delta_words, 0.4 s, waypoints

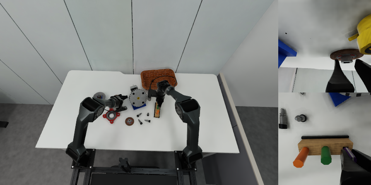R 165 948 506, 0 100 0, 15 0 99, 14. L -164 989 561, -18 74 64, -96 1 -28, 36. Camera 1014, 1 85 52, 100 -2 0

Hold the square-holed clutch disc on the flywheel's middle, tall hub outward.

R right 0 open 14 L right 0 cw 1 close 36
